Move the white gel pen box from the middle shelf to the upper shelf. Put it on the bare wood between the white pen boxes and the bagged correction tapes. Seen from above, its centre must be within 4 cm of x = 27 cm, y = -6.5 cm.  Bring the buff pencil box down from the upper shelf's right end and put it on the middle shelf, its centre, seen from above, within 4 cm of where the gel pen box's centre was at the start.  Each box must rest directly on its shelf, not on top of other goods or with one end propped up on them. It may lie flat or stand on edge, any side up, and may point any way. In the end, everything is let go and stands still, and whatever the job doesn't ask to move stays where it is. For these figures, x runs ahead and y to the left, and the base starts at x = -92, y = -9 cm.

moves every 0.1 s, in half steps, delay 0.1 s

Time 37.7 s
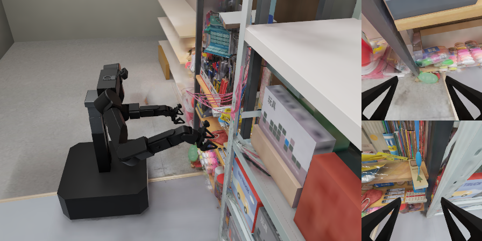C534 R549757575591540511512499401082e432763562 L509851770583554516511512401099e391826764

R550534503502488502500
R554542504502490504500
R550532505502494504500
R542522500
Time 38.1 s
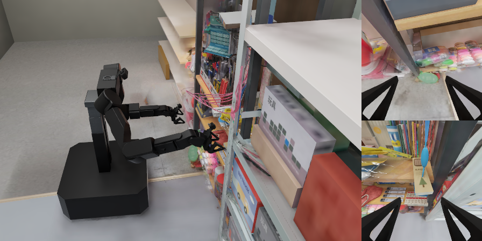C534 R558763577589541518521498402082e439762565 L509851770583554516511512401099e391826764

R536514504
R535514508502498500500
R535512512
R533512507
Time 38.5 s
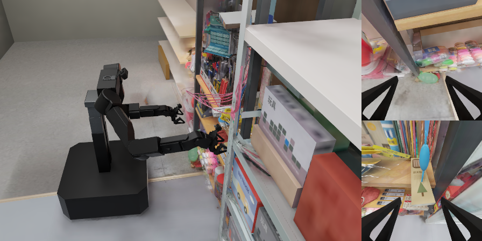C534 R565765578589541519522498402082e445762569 L509851770583554516511512401099e391826764

R520508504
R508504503
hold
hold
